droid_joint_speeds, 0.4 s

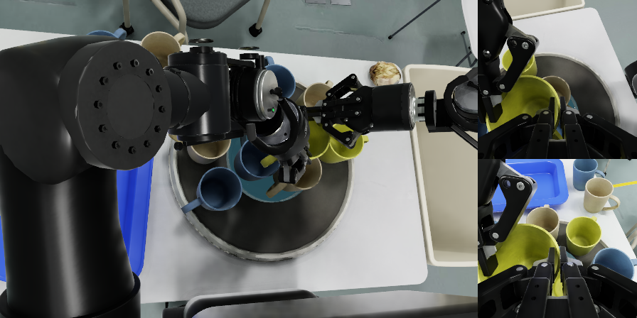R joints 65 -40 13 84 56 -22 -37, 375 -76 268, 11 70 -71, 98 -17 -2, 8. L joints -113 5 35 -86 -92 5 27, 295 -64 266, -9 -60 -79, -98 18 -2, 9. Camera 149 207 874, 21 -24 -95, 0 -97 24

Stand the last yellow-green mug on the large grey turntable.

[0.00, 0.00, 0.00, 0.00, 0.00, 0.00, 0.00, 0.71, 0.00, 0.00, 0.00, 0.00, 0.00, 0.00, 0.00, 1.00]
